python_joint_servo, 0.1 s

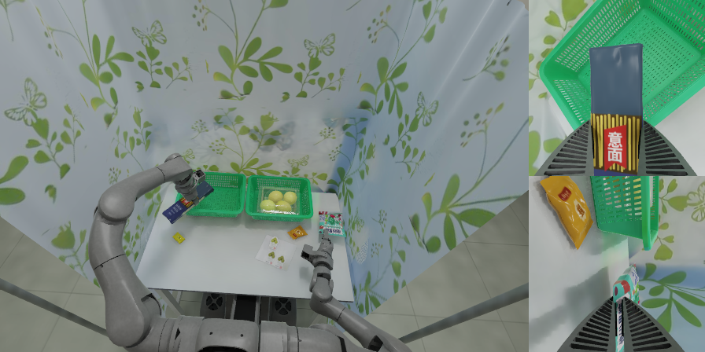R joints -96 -64 -32 -130 -25 -62 -5, 556 -366 72, 90 -22 -37, 36 -9 93, 8. L joints -34 35 134 -79 -95 59 -7, 643 306 165, 30 11 -95, -61 -74 -28, 66. Camera -103 -61 1245, 65 1 -76, 6 -100 3
right.servo_j([-1.675, -1.113, -0.564, -2.274, -0.443, -1.083, -0.089])
right.gripper.move(0.008)
left.servo_j([-0.600, 0.619, 2.342, -1.386, -1.652, 1.034, -0.118])
left.gripper.move(0.066)

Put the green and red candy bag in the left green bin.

right.servo_j([-1.762, -1.232, -0.436, -2.430, -0.390, -1.121, -0.049])
right.gripper.move(0.000)
left.servo_j([-0.598, 0.563, 2.389, -1.397, -1.400, 0.872, -0.320])
left.gripper.move(0.036)
